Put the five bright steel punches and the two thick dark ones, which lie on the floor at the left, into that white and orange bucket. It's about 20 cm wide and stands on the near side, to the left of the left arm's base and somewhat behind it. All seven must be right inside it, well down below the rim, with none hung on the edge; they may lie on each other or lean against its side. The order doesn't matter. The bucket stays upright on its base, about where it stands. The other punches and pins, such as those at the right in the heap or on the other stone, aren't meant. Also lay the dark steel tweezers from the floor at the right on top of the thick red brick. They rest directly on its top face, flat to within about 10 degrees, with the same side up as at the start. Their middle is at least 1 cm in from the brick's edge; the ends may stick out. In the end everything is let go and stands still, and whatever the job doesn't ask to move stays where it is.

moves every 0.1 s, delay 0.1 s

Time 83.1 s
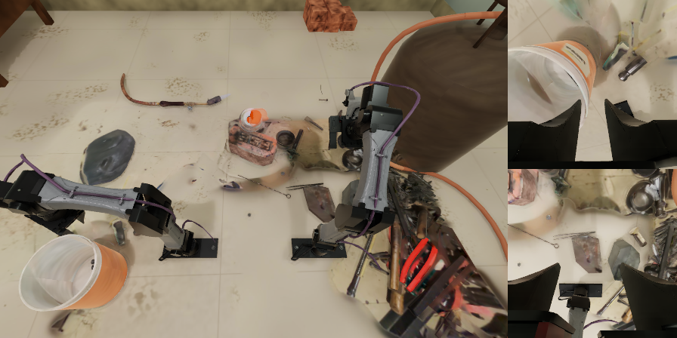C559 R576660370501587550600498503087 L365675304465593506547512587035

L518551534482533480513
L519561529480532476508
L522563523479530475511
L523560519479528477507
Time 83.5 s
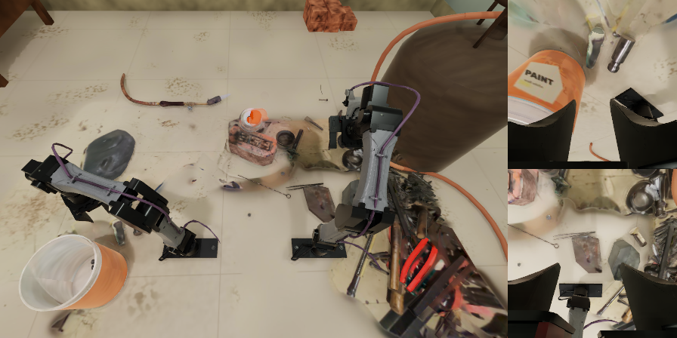C559 R576660370501587550600498503087 L372692317488599498577510562050

L521553514482524482508
L517548510485521486505
L512538505489515491500
L509531503492511494500
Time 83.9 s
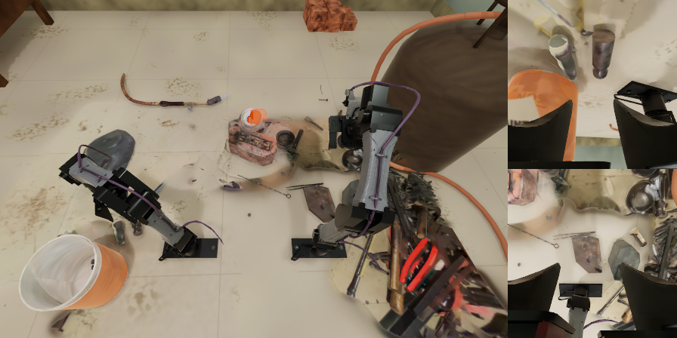C559 R576660370501587550600498503087 L379711322507598482592501540059

L505520501495507497500
L503514500496504498500
L502507500497503499500
L502505501498502499500
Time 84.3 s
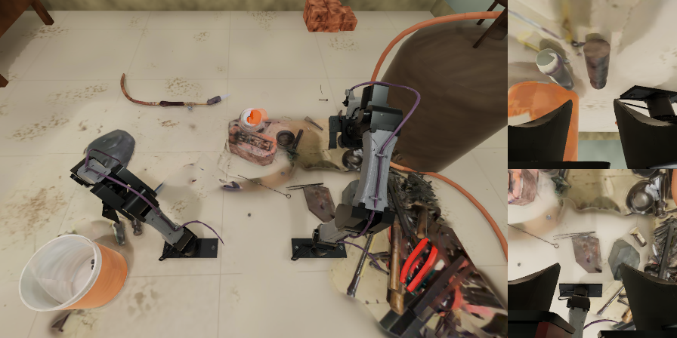C559 R576660370501587550600498503087 L380717322509597477594499535059

L502503501498502499500
L502502502498502499500
L502502502498502499500
L502502502498502499500
L502502502498502499500
L503502502498502499500
L502502502
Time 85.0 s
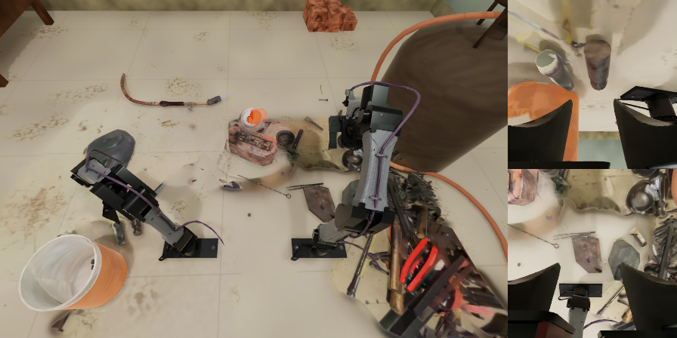C559 R576660370501587550600498503087 L380718322509597477594499535059

L502501501
L502501500
L502501500
hold
L502501500
L502501500
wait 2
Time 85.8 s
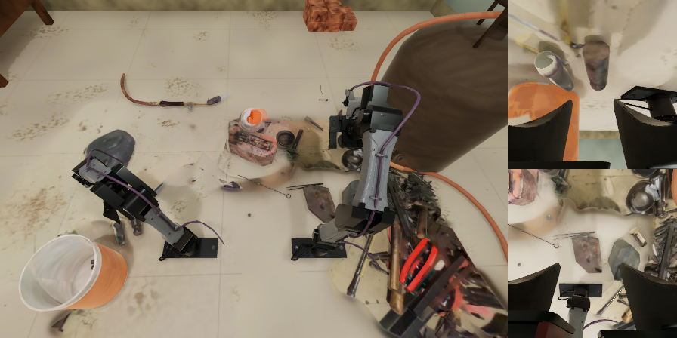C559 R576660370501587550600498503087 L381718323509597476594499534059

hold
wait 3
L501507500
L503513499500499500500
L507526497500497499500
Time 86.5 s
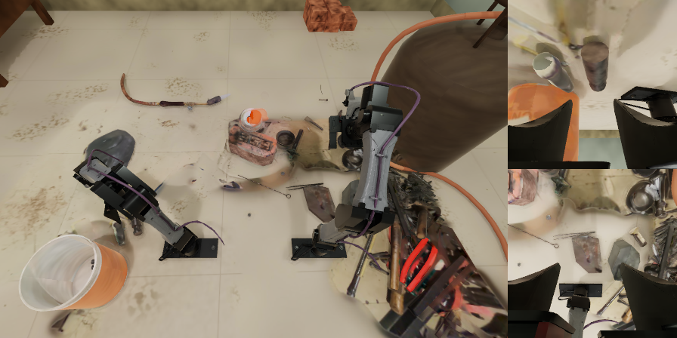C559 R576660370501587550600498503087 L381719323509596475594499533059

L509535496500496499500
L509536496500495499500
L508532497500495499500
L505521499501496500500
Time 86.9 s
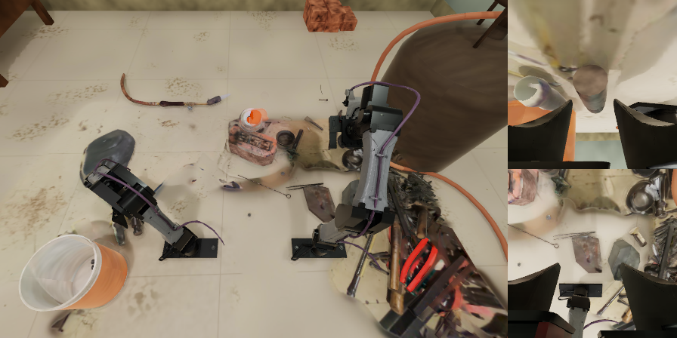C559 R576660370501587550600498503087 L383731321510596475594499534059

L503514500501497500500
L501506501501497500460
L500503502501497500460
L501502502501497500460
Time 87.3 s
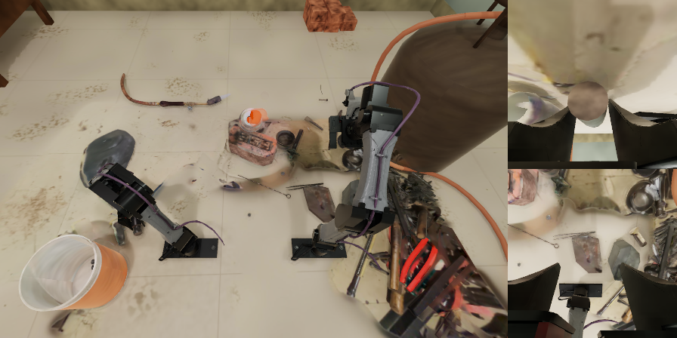C559 R576660370501587550600498503087 L384735321510596474594500535040

L501502502502498500465
L501502502502497499465
L501502502502498499465
L501502502
L501502502
L501502502
L500502502
L500502502
L501502502
L501502502
L500502502
L500497502
L500492502
L499480503
L498468503
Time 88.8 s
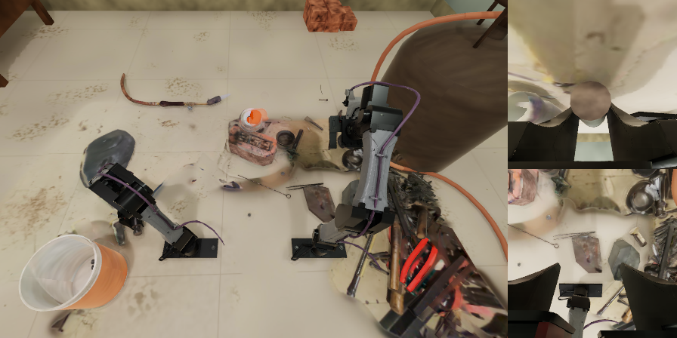C559 R576660370501587550600498503087 L384735321511596474594499535035

L491450504503496504490
L478436508505494511490
L469425508509489519490
L464419504511484523490
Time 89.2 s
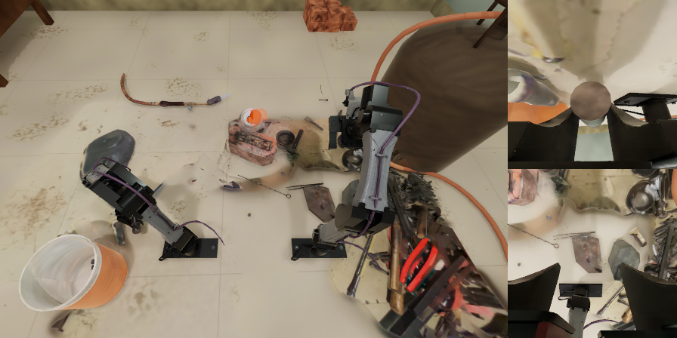C559 R576660370501587550600498503087 L386725321517595473593494537035

L462417495513476528490
L461416490514470531490
L464413484515466534490
L468409480515464535490
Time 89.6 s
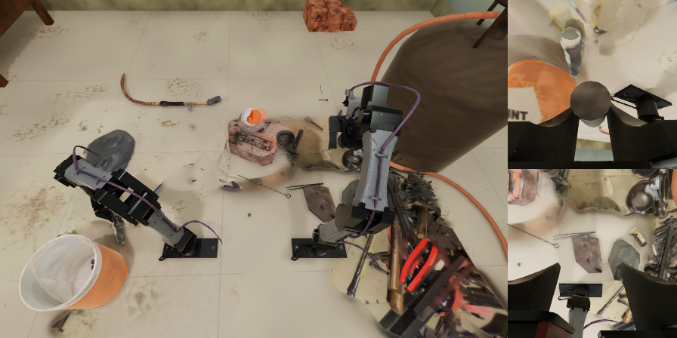C559 R576660370501587550600498503087 L375705320500599485581508558035

L475406475515463536490
L481404470516462536490
L488412464514460534490
L493419459513459531490
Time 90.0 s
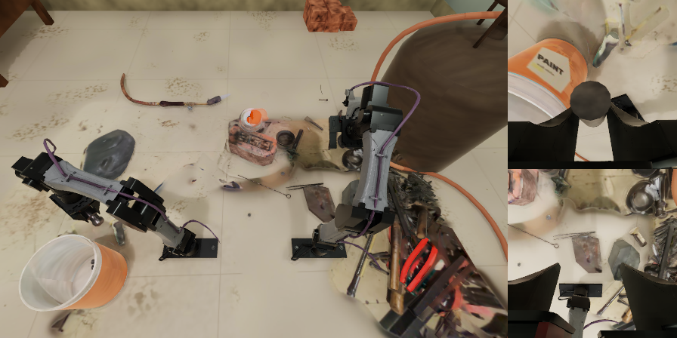C559 R576660370501587550600498503087 L366682313476597494551518584035

L496435455511457526490
L497446451509455522490
L499459447508452518490
L499467444508451516490
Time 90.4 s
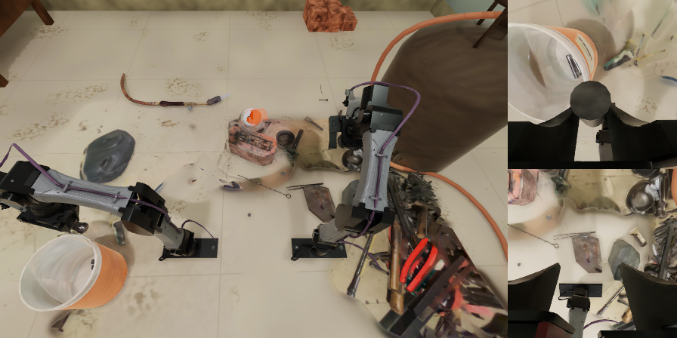C559 R576660370501587550600498503087 L364670299464593490507514599035

L499477445507452513490
L500485448506455511490
L500498457505462510490
L501506464504468509490
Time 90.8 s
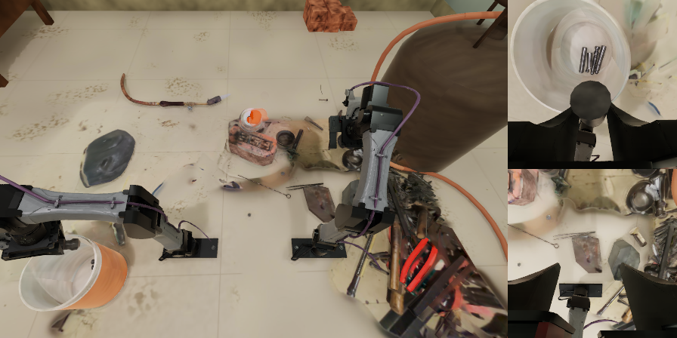C559 R576660370501587550600498503087 L363669282467592480460506592035

L504522475503477506490
L508530484502484503490
L508534491501490504490
L508532494500494505490
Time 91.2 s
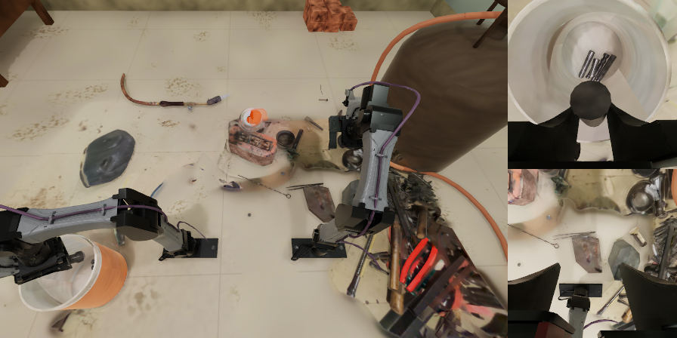C559 R576660370501587550600498503087 L363685275474594478442503581035

L507531495499495507490
L505530496499496507490
L503527496499497507490
L502524496499497508490
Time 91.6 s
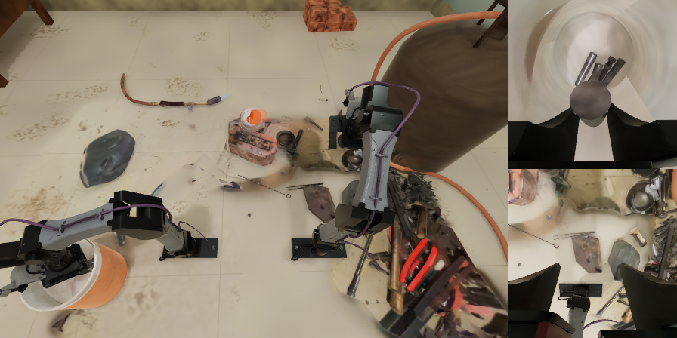C559 R576660370501587550600498503087 L365705275477595479440503580035

L500518495498497508490
L499514495498498508490
L498506495498498507490
L496500494498498507490
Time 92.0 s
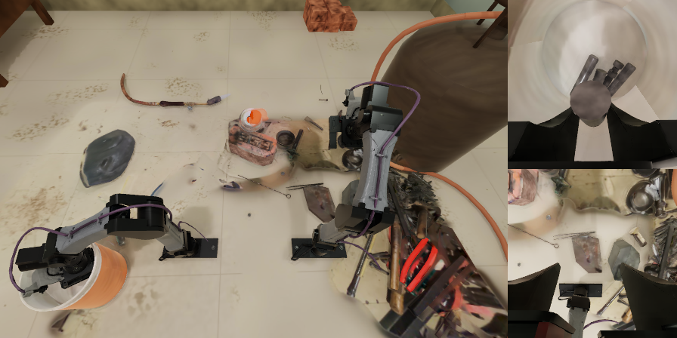C559 R576660370501587550600498503087 L366718276476595479439503579035

L494494494498498507490
L493491494498498507490
L493488493498498507490
L493486493498498507490
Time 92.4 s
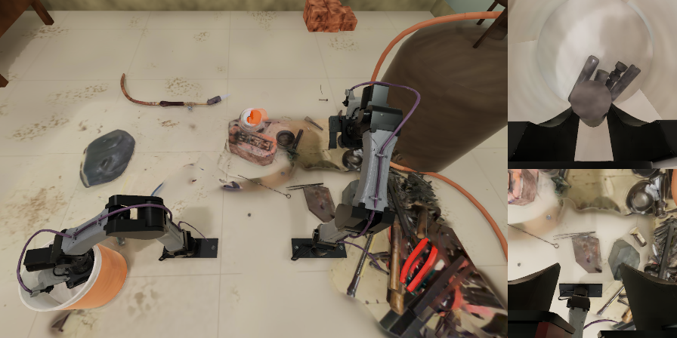C559 R576660370501587550600498503087 L367722276476595479439502579035

L493485493498498507490
L493484493498498507490
L493484493498498507490
L492483493498498507490
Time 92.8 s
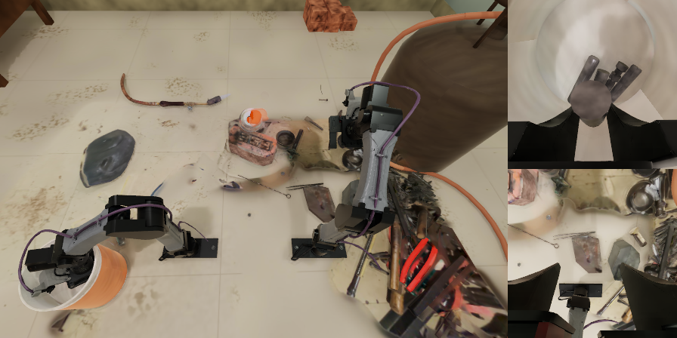C559 R576660370501587550600498503087 L367723276476595479439502579035

L492483493498498507490
L492483493498498507490
L492483493498498507514
L492483493498498507514
L492483494498498507513
L495488496499498504500
L496494497
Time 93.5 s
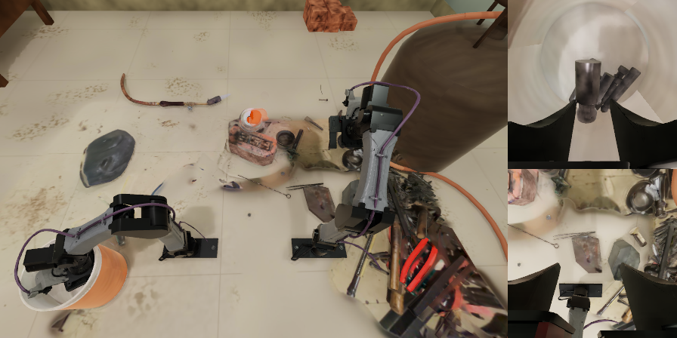C559 R576660370501587550600498503087 L366720275471593477438500579048

L496496497
L496497498
L496491499
L496485499
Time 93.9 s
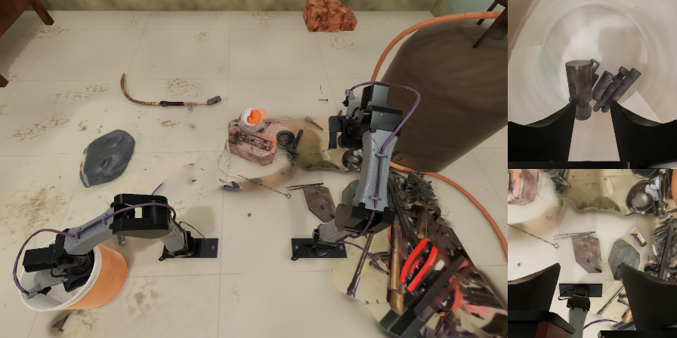C559 R576660370501587550600498503087 L366719274471593477438500578048

L496470498
L496459498
L494442497
L493430497499500503500
